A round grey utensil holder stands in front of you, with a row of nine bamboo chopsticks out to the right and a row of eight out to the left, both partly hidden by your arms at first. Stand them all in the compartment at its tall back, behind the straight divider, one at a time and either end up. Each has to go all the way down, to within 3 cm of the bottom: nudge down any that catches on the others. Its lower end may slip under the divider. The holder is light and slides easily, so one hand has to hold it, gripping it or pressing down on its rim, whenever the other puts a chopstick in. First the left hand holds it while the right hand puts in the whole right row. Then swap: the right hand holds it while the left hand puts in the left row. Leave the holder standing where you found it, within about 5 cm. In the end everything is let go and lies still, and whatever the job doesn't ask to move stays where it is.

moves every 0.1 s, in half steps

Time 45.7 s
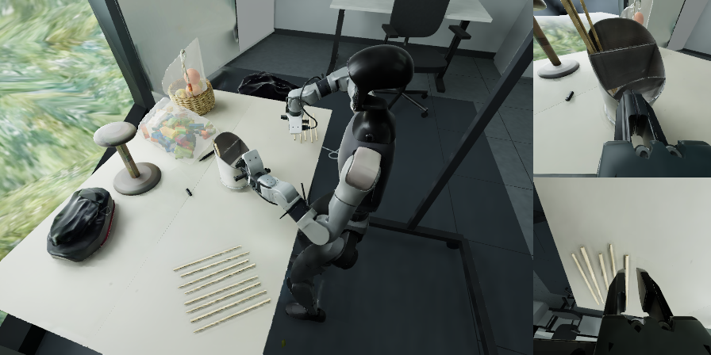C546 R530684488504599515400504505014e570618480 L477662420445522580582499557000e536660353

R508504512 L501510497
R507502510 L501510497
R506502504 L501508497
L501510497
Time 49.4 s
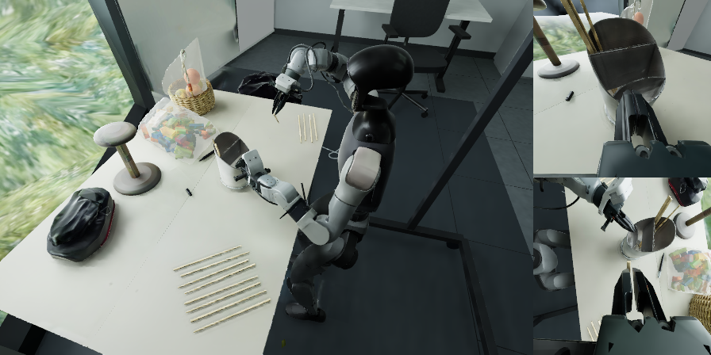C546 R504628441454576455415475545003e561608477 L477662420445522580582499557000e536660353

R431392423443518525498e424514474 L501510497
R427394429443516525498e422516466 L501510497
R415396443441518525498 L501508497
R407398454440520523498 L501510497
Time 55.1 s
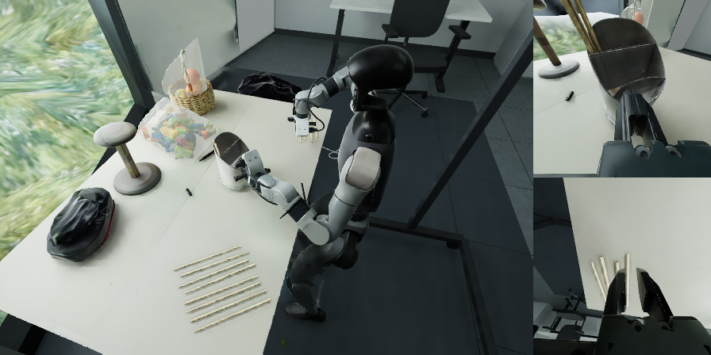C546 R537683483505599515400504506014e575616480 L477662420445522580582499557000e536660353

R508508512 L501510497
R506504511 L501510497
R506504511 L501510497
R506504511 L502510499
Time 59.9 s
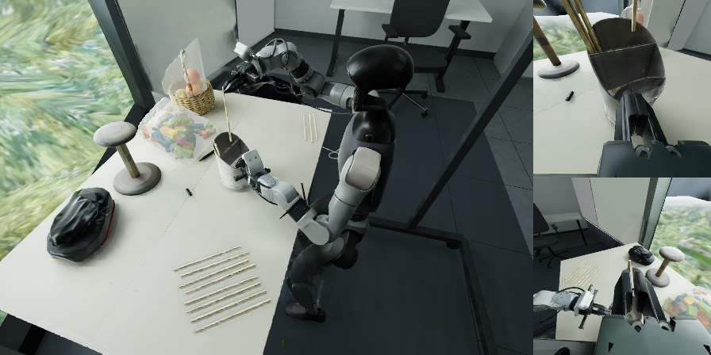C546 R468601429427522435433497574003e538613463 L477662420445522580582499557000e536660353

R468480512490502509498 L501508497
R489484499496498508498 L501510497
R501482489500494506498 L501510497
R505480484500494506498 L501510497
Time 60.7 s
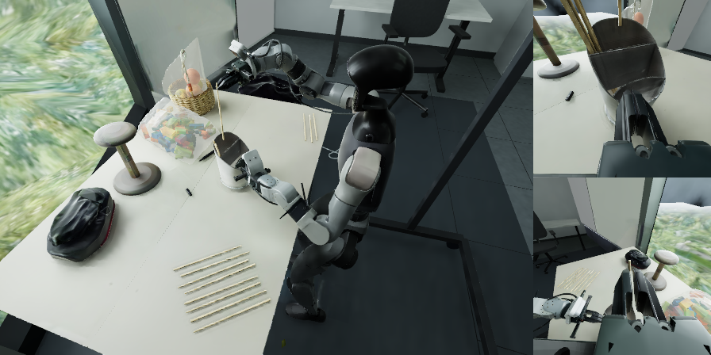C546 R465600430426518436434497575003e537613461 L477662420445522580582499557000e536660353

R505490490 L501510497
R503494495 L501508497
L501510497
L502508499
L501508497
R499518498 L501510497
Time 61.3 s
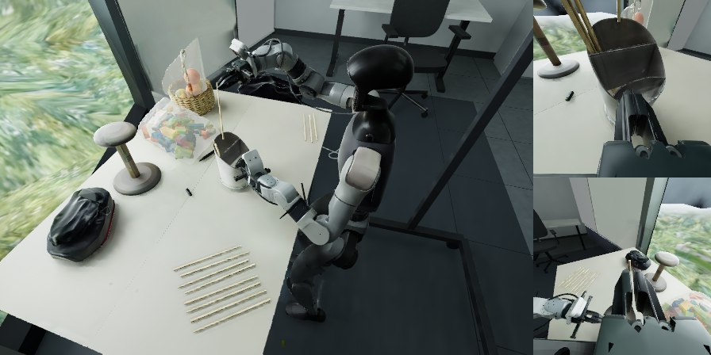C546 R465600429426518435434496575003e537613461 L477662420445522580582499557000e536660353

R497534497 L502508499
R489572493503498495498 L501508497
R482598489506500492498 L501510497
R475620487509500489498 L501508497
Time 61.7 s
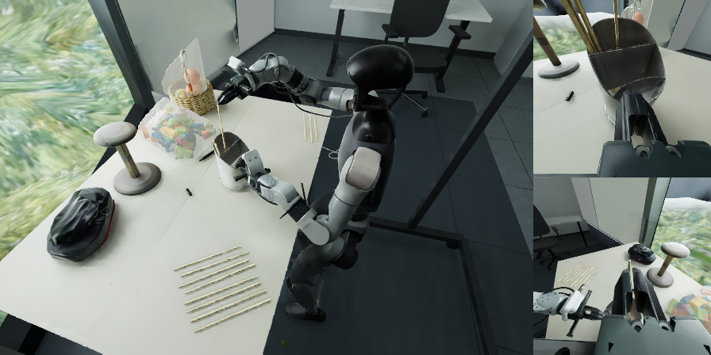C546 R464613427428522434432499573003e537620461 L477662420445522580582499557000e536660353

R473626488511502490498 L501508497
R476616491510502493498 L502508499
R480606496508502493498 L501510497
R485574500508502498498 L501510497
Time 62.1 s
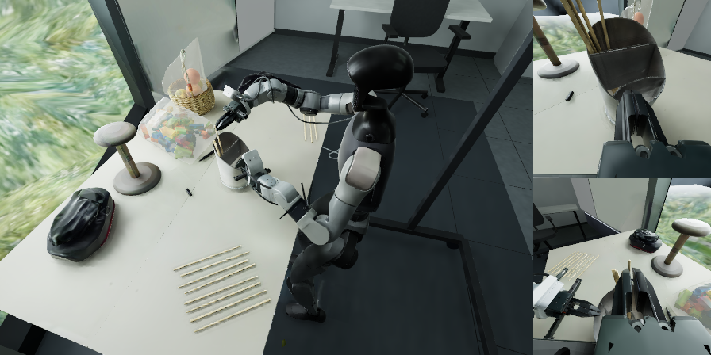C546 R460633425429529435432500574003e537628458 L477662420445522580582499557000e536660353

R490552503506502498498 L501508497
R497528503504502501514 L501510497
R498516501502502499512 L501510497
R507502510506500498508 L501508497
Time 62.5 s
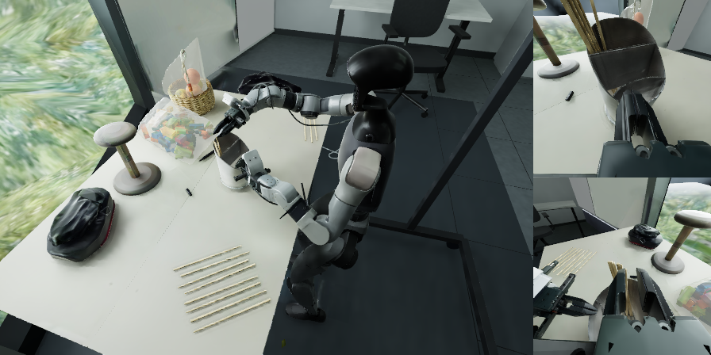C546 R460638425429530436433499574014e538630458 L477662420445522580582499557000e536660353

R516494518510500497500 L501510497
R543490541522496491500 L501508497
R565486557534494487500 L501508497
R590496576546492479500 L501508497
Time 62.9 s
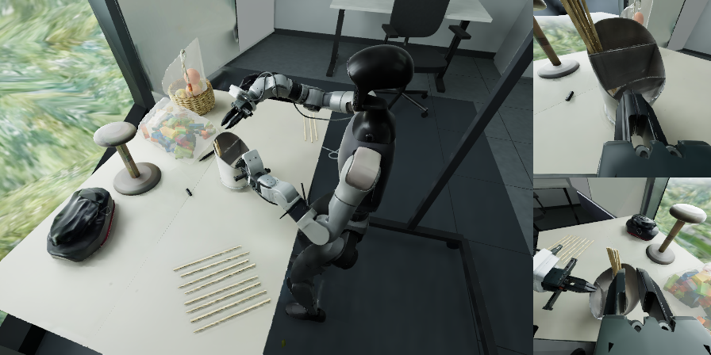C546 R467635435432543441432491573014e542626465 L477662420445522580582499557000e536660353

R606508581552488473500 L501510497
R612528588557488467500 L501508497
R612540588558488465500 L502508499
R611554590557488463500 L501508497
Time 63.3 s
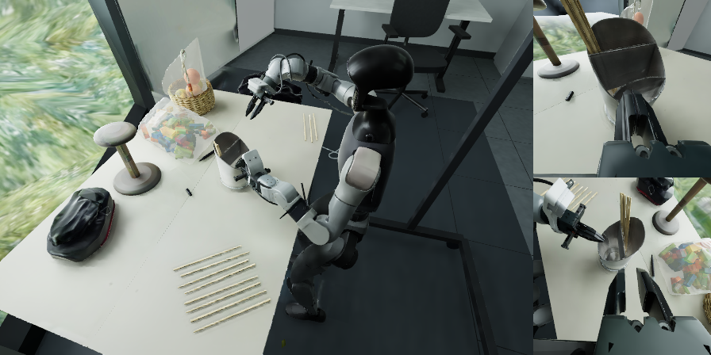C546 R487638450447572456424482562014e553617475 L477662420445522580582499557000e536660353

R609560591557486463500 L501508497
R607568590555484463500 L501508497
R607572590553482464500 L501510497
R608580587551480463500 L501508497
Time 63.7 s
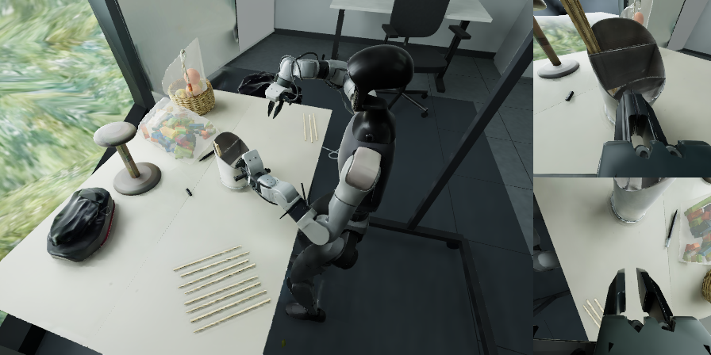C546 R507649466469593479414482547014e565612479 L477662420445522580582499557000e536660353

R607586585549480463500 L501508497
R605592579545476464500 L501510497
R605594578541474466500 L501510497
R598598569536472469500 L501508497
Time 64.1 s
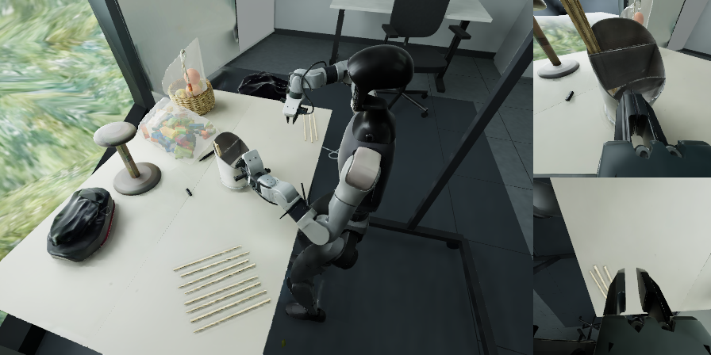C546 R526666478492600500405493530014e574611480 L477662420445522580582499557000e536660353

R593600567533470471500 L501510497
R578590553524472477500 L501508497
R565576546520474483500 L501508497
R545552536515484489500 L501510497
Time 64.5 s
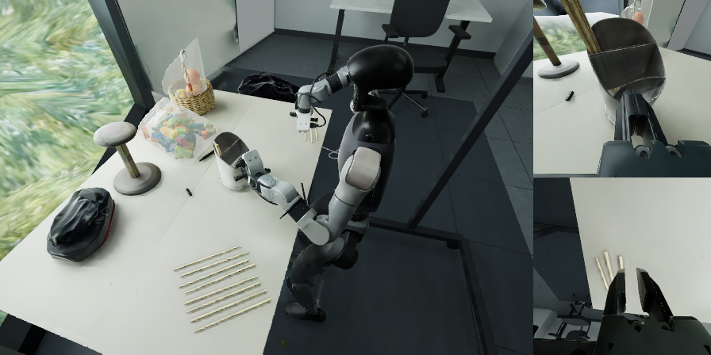C546 R539681485504599512401502512014e578613480 L477662420445522580582499557000e536660353

R533536529512490492500 L501508497
R519520521507496496500 L501508497
R515512514 L502510499
R510506511 L501508497
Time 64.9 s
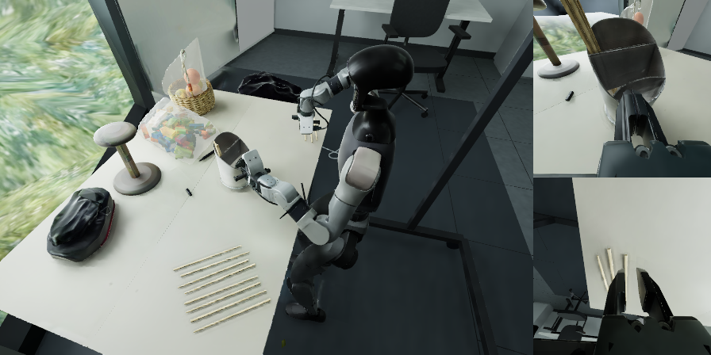C546 R541684487504599515400503507014e578614480 L477662420445522580582499557000e536660353

R512506511 L501508497
R513504513503504497500 L501508497
R512504511503504497500 L501508497
R507502510 L501510497
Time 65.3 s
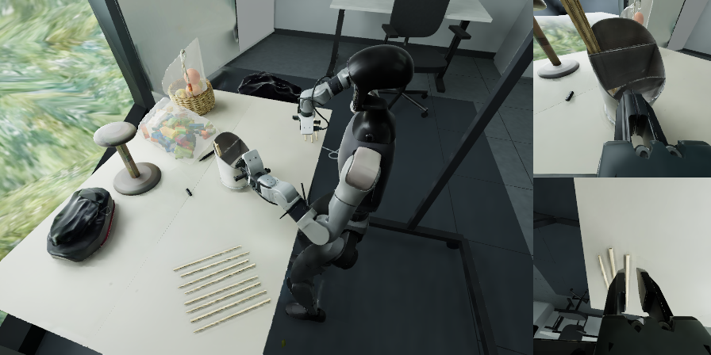C546 R542684487505599515400504508014e579614480 L477662420445522580582499557000e536660353

R505500509 L501508497
R504500505 L501508497
L501508497
L501510497
L502508499
L501508497
R503510501 L501510497
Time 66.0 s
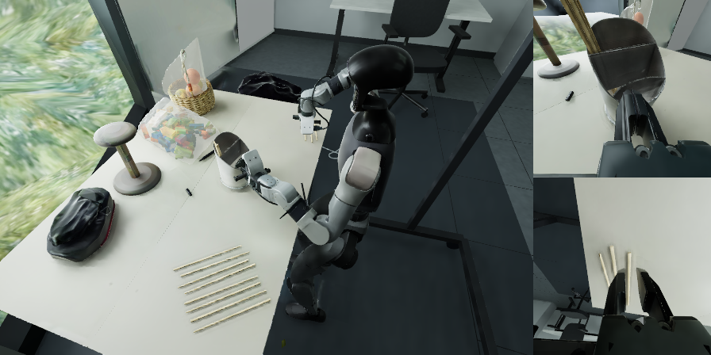C546 R542685488506599516401505509014e579614480 L477662420445522580582499557000e536660353

R504522501500498500500 L501508497
R504530499 L501508497
R501532497 L501510497
R499526498 L501508497
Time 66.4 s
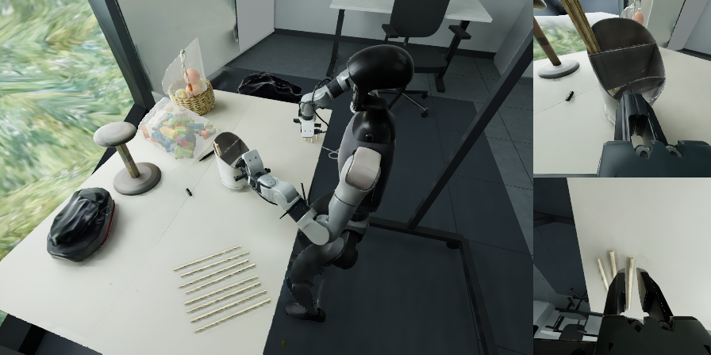C546 R543689488506599516400505508014e578616480 L477662420445522580582499557000e536660353

R499520498 L501508497
R499512498500500500486 L501510497
R499508498500500500486 L501508497
R499504496 L501508497
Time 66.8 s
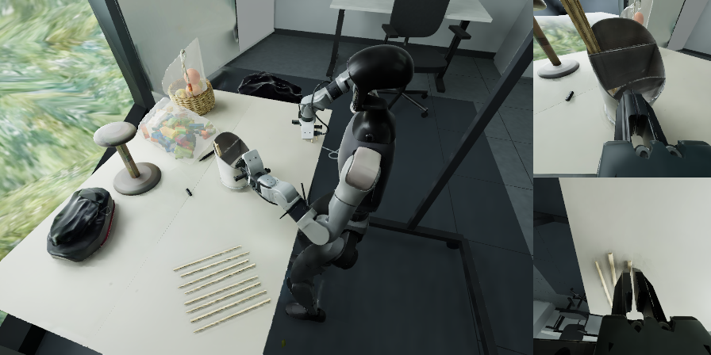C546 R543691489506598517400504509003e578617480 L477662420445522580582499557000e536660353

R499504496 L502508499
R499504496 L501510497
R493492492496500501498 L501510497
R489478487495500504498 L501508497
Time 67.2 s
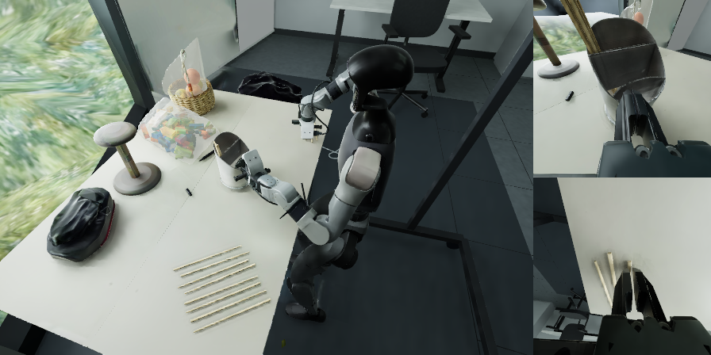C546 R543690489505598517400504509003e578616480 L477662420445522580582499557000e536660353

R476450470488504508498 L501508497
R466426459483510514498 L502508499
R454404435477512520498 L501510497
R448392418471514522498 L501510497
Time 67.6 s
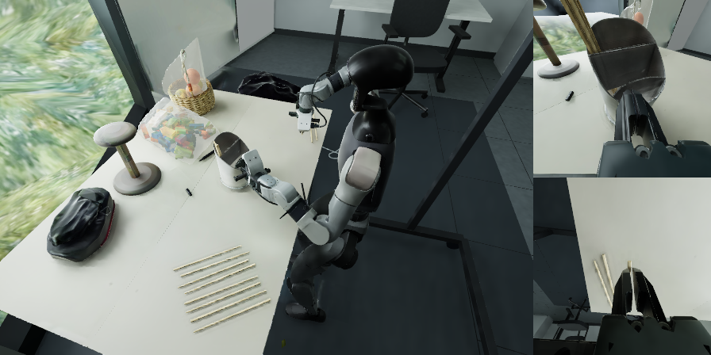C546 R536677481496600508401495514003e579611480 L477662420445522580582499557000e536660353

R443386407466514524498 L501508497
R444386405464514524498 L501510497
R444386405461514523498 L501508497
R444386405459514524498 L501508497
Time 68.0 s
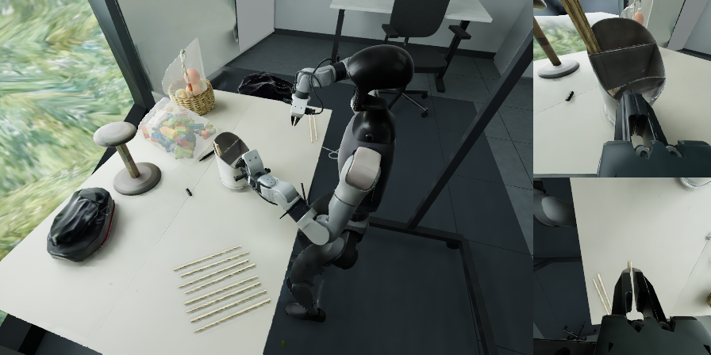C546 R525657465480597488404484525003e577608479 L477662420445522580582499557000e536660353

R442388405455514523498 L501508497
R441390408453516524498 L501508497
R438390411451516524498 L501508497
R434392414449518525498 L501508497
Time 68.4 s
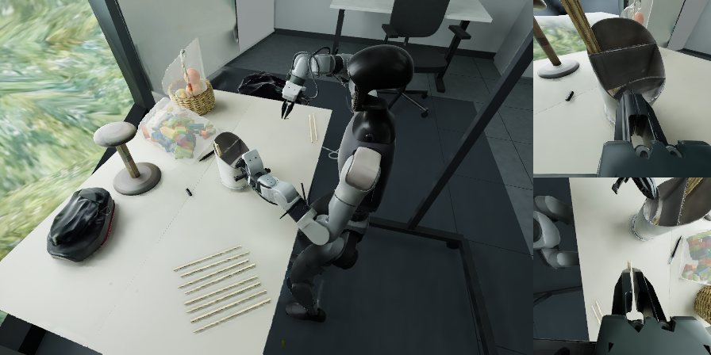C546 R513638449464587465410478537003e568607479 L477662420445522580582499557000e536660353

R429392418447518525498 L501508497
R428392420445518526498 L501510497
R422392426445518526498e420512473 L502510499
R419392432443518527498e419516465 L501508497
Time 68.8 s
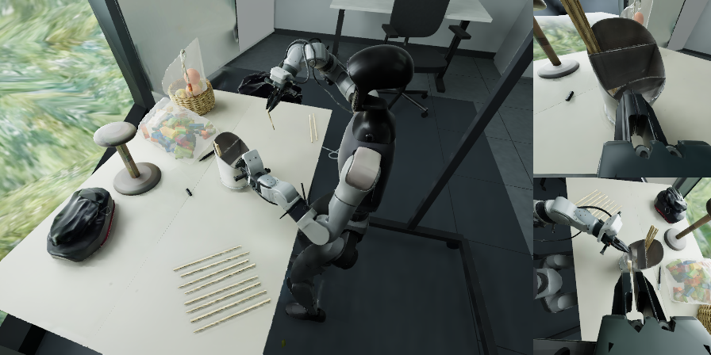C546 R499621434448566445418479553003e555609475 L477662420445522580582499557000e536660353

R410392441442518527498 L501510497
R406392450442520527498 L501508497
R397406466443518527498 L501508497
R393416480447516525498 L501510497
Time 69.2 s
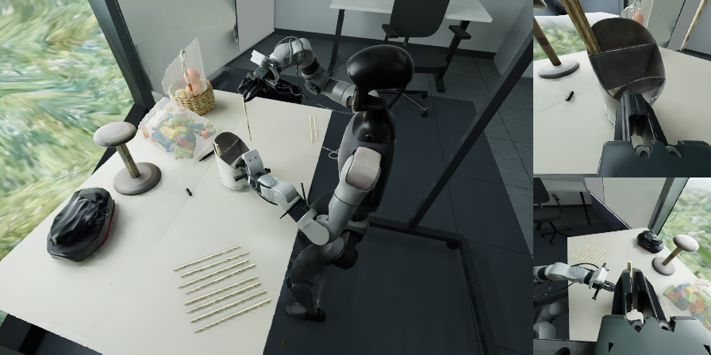C546 R481606425434536434427490568003e542612467 L477662420445522580582499557000e536660353

R401436505459514522498 L501510497
R413454522470512518498 L501508497
R443470525483506514498 L501510497
R466482517493502511498 L501510497
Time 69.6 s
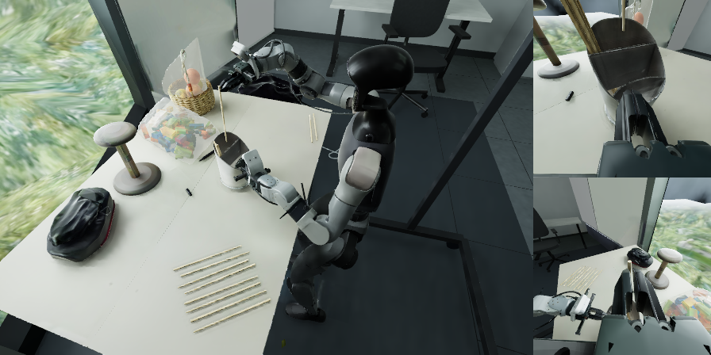C546 R466601430426520436434498575003e538613462 L477662420445522580582499557000e536660353

R487486504498498507498 L501510497
R498484492500496506498 L501510497
R504482486502494506498 L501510497
R505482484502494506498 L501510497
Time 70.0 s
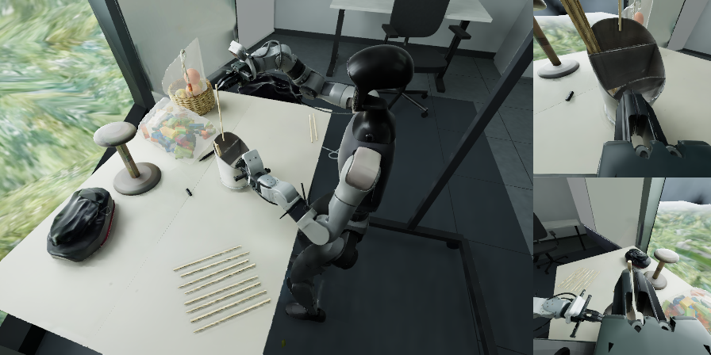C546 R464601431425518436435499576003e538613462 L477662420445522580582499557000e536660353

R506482486502496506498 L501510497
R506482486502496506498 L501510497
R506486487501496504498 L501510497
R504492492 L501510497
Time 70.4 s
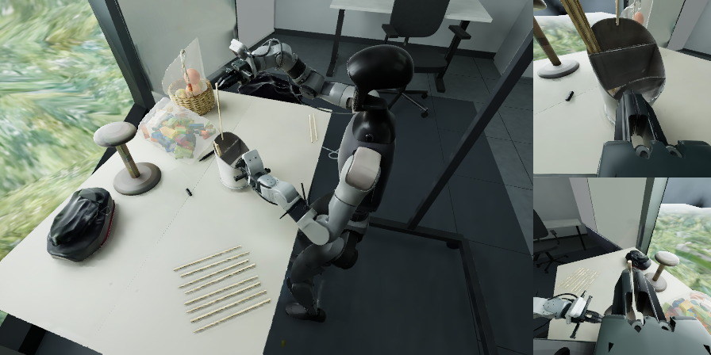C546 R465599430426518435434496575003e537612461 L477662420445522580582499557000e536660353

R503496495 L501510497
R501498497 L501510497
L501510497
L501510497
L501508497
R499518498 L501510497
R499534498 L501510497
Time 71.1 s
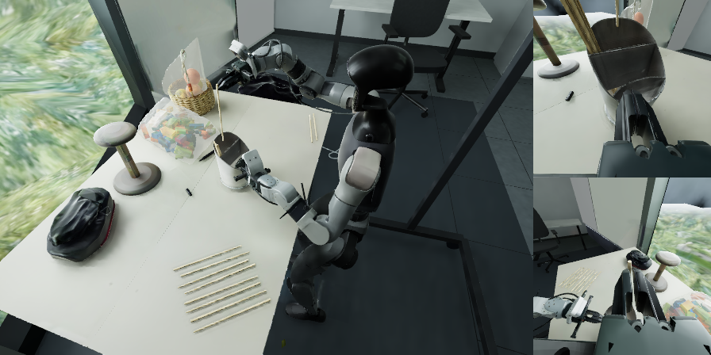C546 R465601429426518435433497574003e538614461 L477662420445522580582499557000e536660353

R492572494503500497498 L501508497
R486596490506500492498 L501510497
R479616486510500491498 L501510497
R475622487511502490498 L501508497
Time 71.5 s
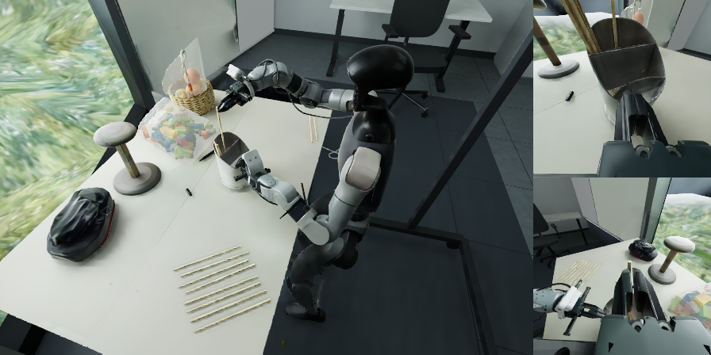C546 R463619426429524434432500573003e538623461 L477662420445522580582499557000e536660353

R477614493510502493498 L501510497
R478604497508504493498 L501510497
R485572500508502498498 L501508497
R490550503 L501508497
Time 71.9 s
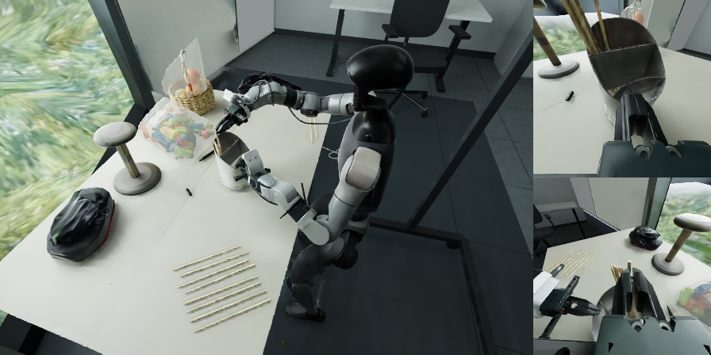C546 R460635425429530436433500574003e538629459 L477662420445522580582499557000e536660353

R496524506503502501514 L501508497
R499514503502500499512 L501508497
R507500510504500499508 L501510497
R516496518508500498500 L501508497
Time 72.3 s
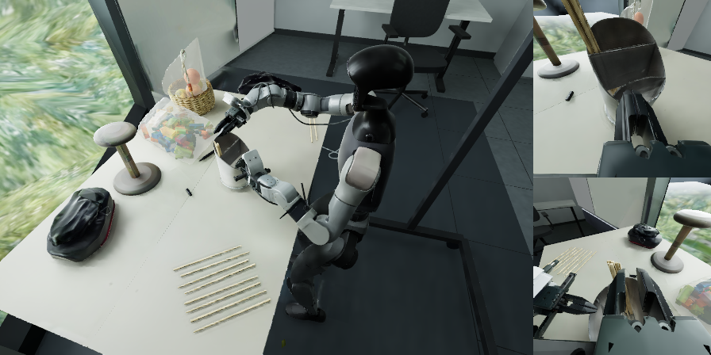C546 R460637426429531436433499574014e539629459 L477662420445522580582499557000e536660353

R539488536519500494500 L501508497
R557486553528500489500 L501510497
R580496571541498483500 L501508497
R592508577549496476500 L501508497
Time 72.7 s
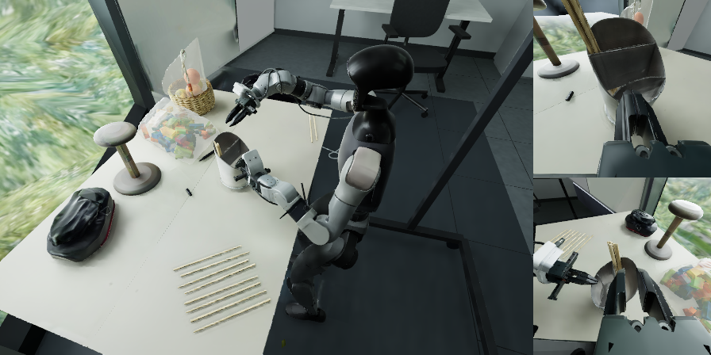C546 R471635437432547444433489573014e545625468 L477662420445522580582499557000e536660353

R600520581556494471500 L501510497
R602534583557494469500 L501510497
R601550585559496466500 L501508497
R599556586558496465500 L501510497
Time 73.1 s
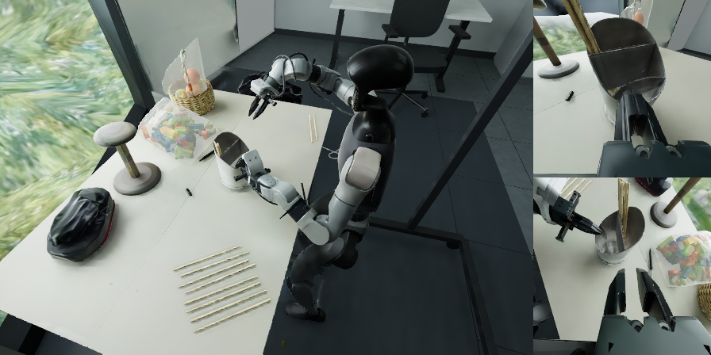C546 R489640452446575463426478564014e555616476 L477662420445522580582499557000e536660353

R598564584555492463500 L501508497
R598568584553492462500 L501508497
R599574579548488461500 L501510497
R603578578547488462500 L501508497
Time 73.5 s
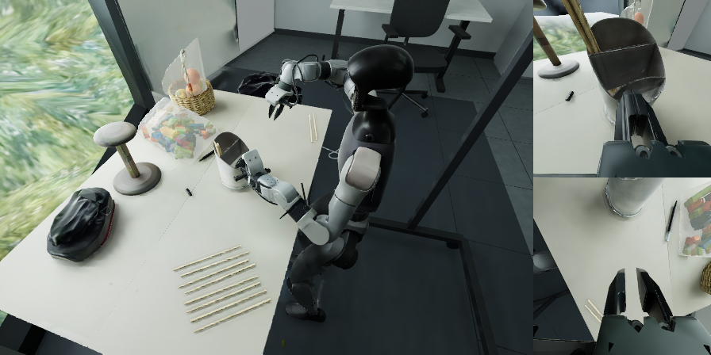C546 R507651466467593486417479552014e565611479 L477662420445522580582499557000e536660353

R604582576542484461500 L501508497
R605582571540480462500 L502510499
R605586565535474464500 L501508497
R606586562531472465500 L501508497
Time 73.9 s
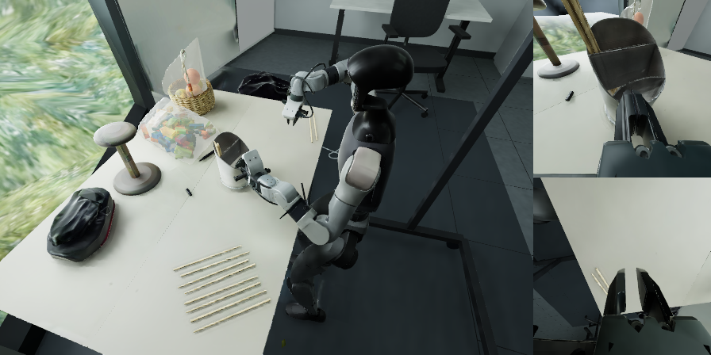C546 R527666477491600504407490536014e574610480 L477662420445522580582499557000e536660353

R601584553524468469500 L501508497
R598582548521466472500 L501508497
R585570536514470479500 L501510497
R572558527510474484500 L501510497
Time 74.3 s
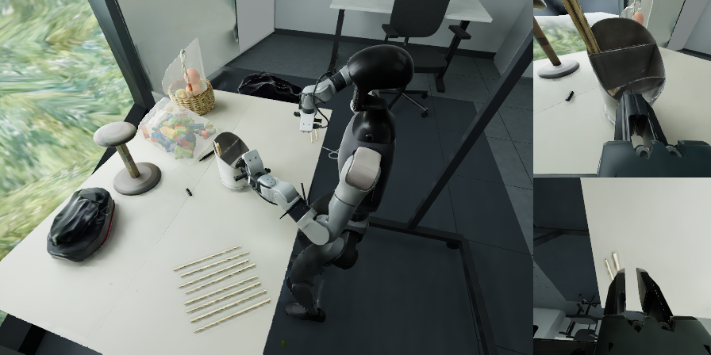C546 R543680483505599513402503518014e580610480 L477662420445522580582499557000e536660353

R550538519507482489500 L501508497
R538526515506488492500 L501510497
R523514514505494496500 L501510497
R519506513 L501508497
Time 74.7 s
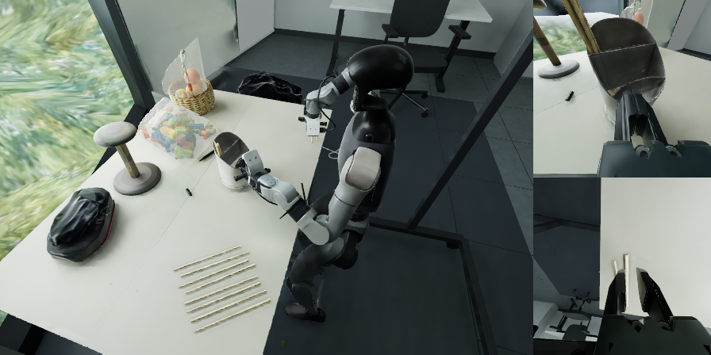C546 R548684484507599514401505509014e582610480 L477662420445522580582499557000e536660353

R513502513 L501510497
R512502511 L501510497
R512504511 L501510497
R512504511 L501510497
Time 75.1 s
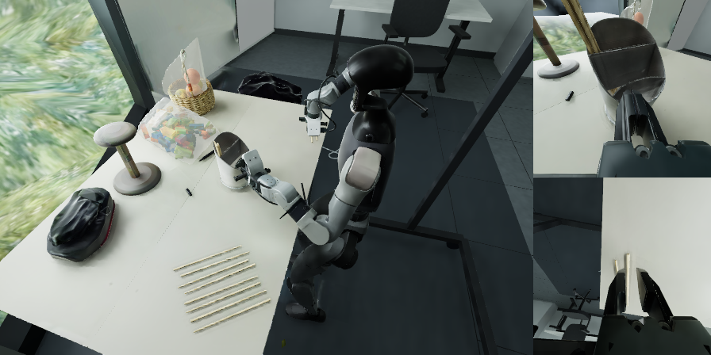C546 R549684484507599515401506509014e582610479 L477662420445522580582499557000e536660353

R509502510 L501510497
R504500507 L501510497
R503500503 L501510497
L501510497
L501510497
L501510497
L501510497
R500510500 L501510497
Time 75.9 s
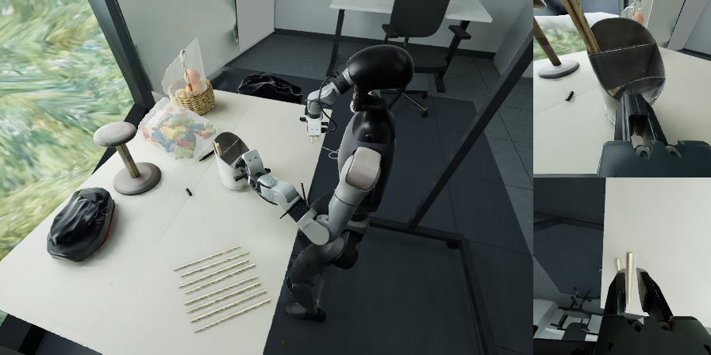C546 R549684485508598516401506509014e582610479 L477662420445522580582499557000e536660353

R500522500500498500500 L501510497
R500530500 L501510497
R499532498 L501510497
R497526499 L501510497
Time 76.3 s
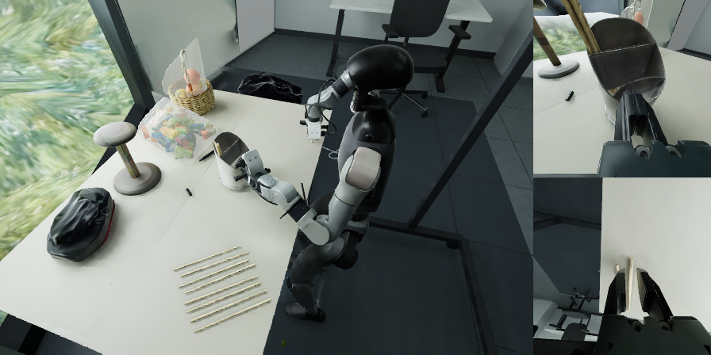C546 R550689485508598516401506509014e581613480 L477662420445522580582499557000e536660353

R497520499 L501510497
R497512499500500500486 L501510497
R499506496500498500486 L501510497
R499502496 L501508497
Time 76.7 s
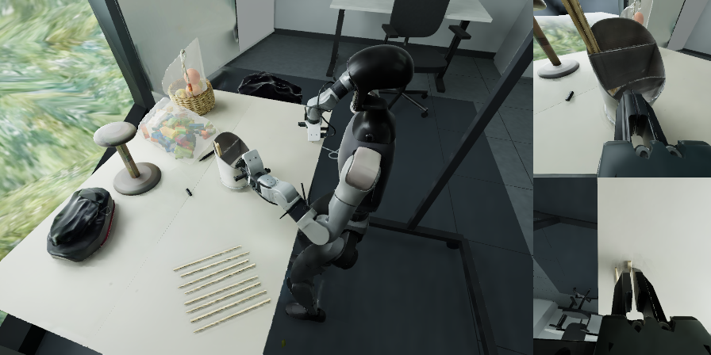C546 R550691485508598517401506509003e580614480 L477662420445522580582499557000e536660353

R499502496 L501508497
R499502496 L501508497
R492492494496502501498 L501508497
R482480491 L501508497
R461456477490506507498 L501508497
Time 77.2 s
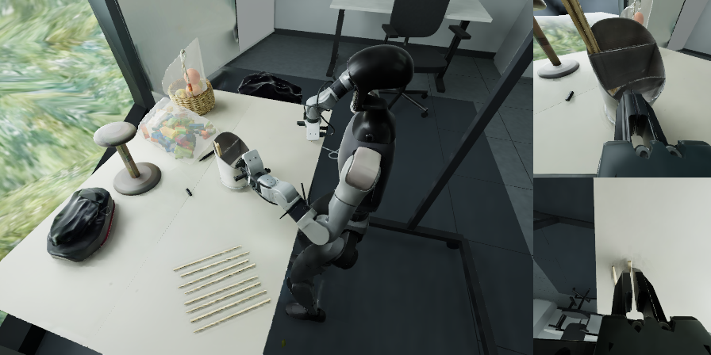C546 R547689485507599516401505509003e580613480 L477662420445522580582499557000e536660353

R447434467485510513498 L501510497
R436410445478512517498 L501508497
R430396426473514519498 L501508497
R428388414468514523498 L501510497
